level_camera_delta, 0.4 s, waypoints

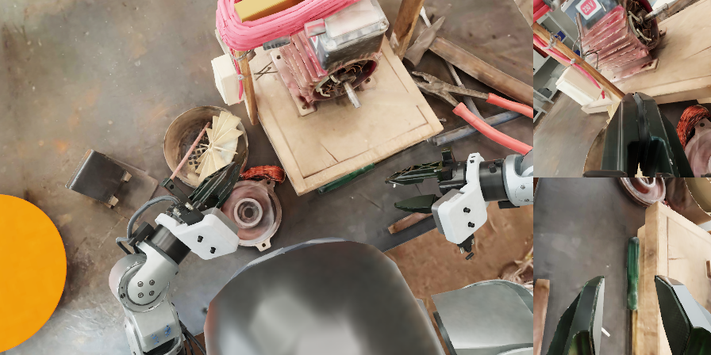R 177 583 92, -79 62 -2, -40 -49 77, 33. L -43 539 111, 60 19 78, 58 57 -58, 0. Camera 670, 0 98 19, 100 0 0

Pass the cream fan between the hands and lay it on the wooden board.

R499499500500500500501 L507496515513487494500
